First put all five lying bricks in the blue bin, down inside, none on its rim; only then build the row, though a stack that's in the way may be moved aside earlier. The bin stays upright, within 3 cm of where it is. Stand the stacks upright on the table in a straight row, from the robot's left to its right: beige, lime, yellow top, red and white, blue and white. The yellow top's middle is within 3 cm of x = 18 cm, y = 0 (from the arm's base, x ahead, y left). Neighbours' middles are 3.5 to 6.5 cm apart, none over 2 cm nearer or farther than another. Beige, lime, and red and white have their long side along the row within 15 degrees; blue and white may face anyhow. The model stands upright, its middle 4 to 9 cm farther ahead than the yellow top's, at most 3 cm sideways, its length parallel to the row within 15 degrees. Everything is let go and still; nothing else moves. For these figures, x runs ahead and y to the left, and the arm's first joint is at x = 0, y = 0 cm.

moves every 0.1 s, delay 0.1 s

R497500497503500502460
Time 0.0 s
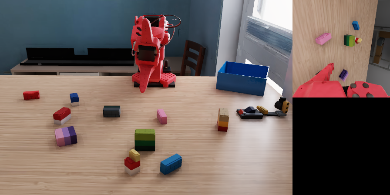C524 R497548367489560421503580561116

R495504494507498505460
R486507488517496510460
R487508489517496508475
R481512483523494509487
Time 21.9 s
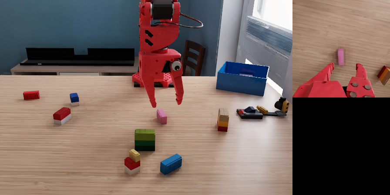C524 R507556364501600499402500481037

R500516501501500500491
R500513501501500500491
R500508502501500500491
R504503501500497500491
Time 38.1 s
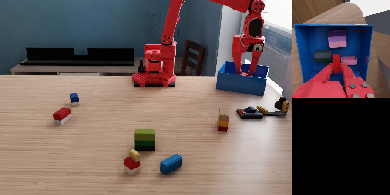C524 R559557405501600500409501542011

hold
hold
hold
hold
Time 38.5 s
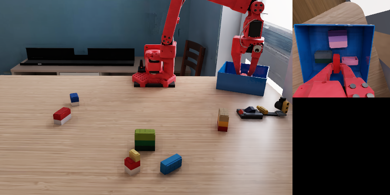C524 R559557405501600500409501542011

R500500500500500500524
R501499499500500500524
R500493499500500500517
R500487499
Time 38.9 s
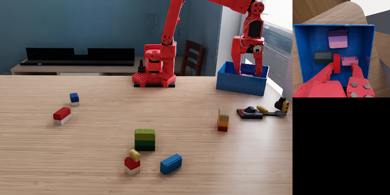C524 R558558405500600500409500542032

R496475490500502497500
R491465480499503494500
R484474468498505491500
R478487460496507491500
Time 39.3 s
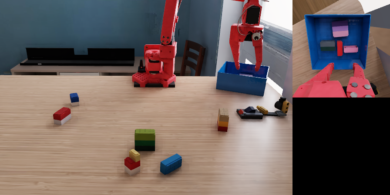C524 R555549400503600499410503544033

R476494458495509492500
R477496458494509492500
R478497456492508494500
R479497454491508495500
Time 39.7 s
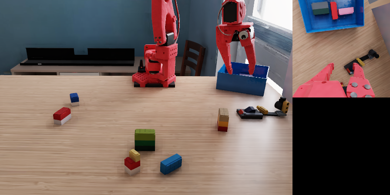C524 R545547383512599491416515552033

R476497451491509497500
R474497447490509498500
R469497442489509499500
R464498440489509501500
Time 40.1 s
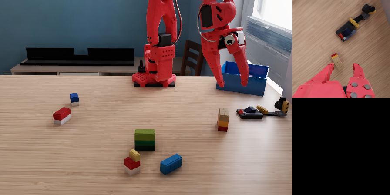C524 R535546362515596477423526558033

R456499438490509503500
R450499438492509504500
R457508455496508504500
R467518470499506503500
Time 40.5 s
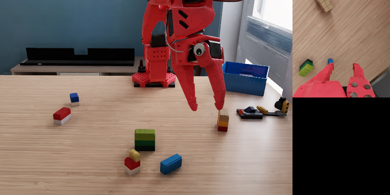C524 R518545336507592461429532563033

R482522485501503502500
R490523494502502501500
R496513498
R496504500
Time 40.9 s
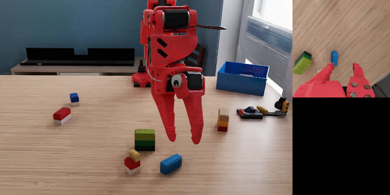C524 R511554330503593463431529567033

R497498499
R498498499
R498499499
R498499499
R498499500
R499499499
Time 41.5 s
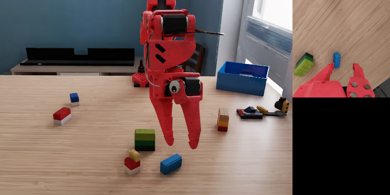C524 R511555330503593463431528567033

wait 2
R499504500500502499495
R497508499501503499495
R497513499502503499493
R497517499502502500493
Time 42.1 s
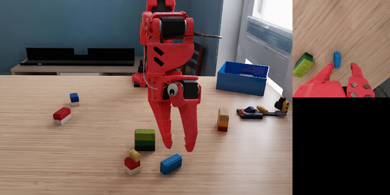C524 R510557330503593463432529567029

R498512498500502500493
R498508499500502500493
R502504498500500500493
R505503498502499500493
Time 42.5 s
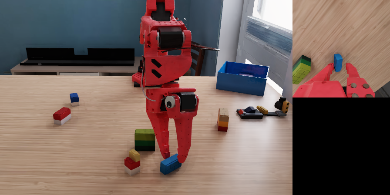C524 R509560328502592462433530568020

R505502499502499500493
R503502501501500500493
R502497502500500500494
R503492501498500500495
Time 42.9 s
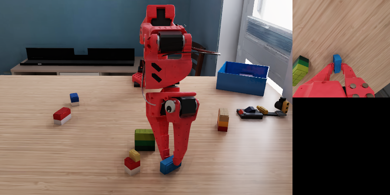C524 R509560328502593463433529568013

R505485502498499500495
R506477503499499500495
R505479503499499500507
R505485502
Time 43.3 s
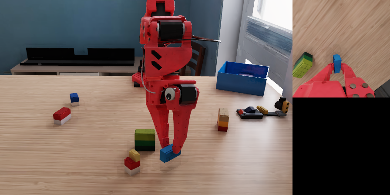C524 R509556329502593463433529568013

R505491502
R505495501
R504497501
R504498501
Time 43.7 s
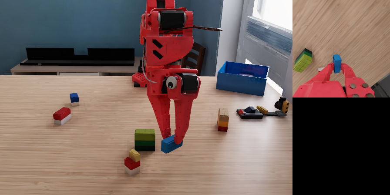C524 R510553329503592462432530567013

R504498501
R503498501
R502498500
hold
R501502501
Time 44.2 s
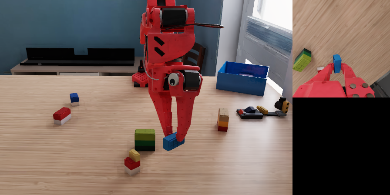C524 R510552329503592461432530567013

hold
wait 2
R502495502499499500505
R504490504498498500500
R519485519499492500500
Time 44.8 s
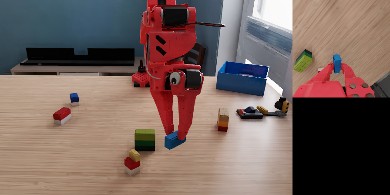C524 R511551330503592462432530567013

R534483534500486500500
R544488550502479501500
R546495559505475502500
R540499561507473503500
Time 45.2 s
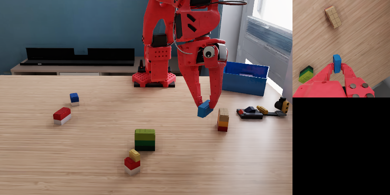C524 R526547347511594467417527549013

R533499560507473504500
R528499556507473505500
R526499552506473505500
R523499547505473506500
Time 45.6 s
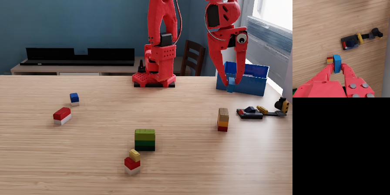C524 R541546371516597482403519515013

R522499545505473507500
R523499543504473507500
R524499542503473507500
R524500542503474508500
